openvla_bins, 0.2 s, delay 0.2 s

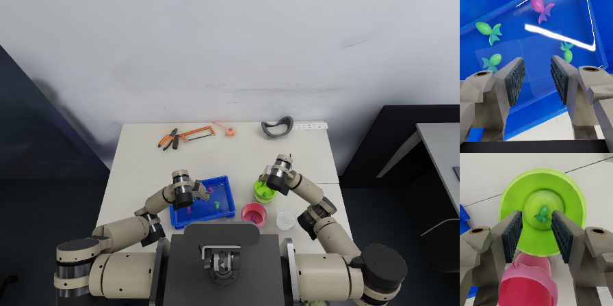R 172 146 1215, -7 38 92, 96 29 -5, 30. L -127 208 1193, 15 42 90, 98 9 -20, 28. Camera 1241, -2 -52 -85

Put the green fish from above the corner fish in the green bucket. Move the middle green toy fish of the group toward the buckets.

128 128 128 128 128 128 103 128 128 128 128 128 128 98
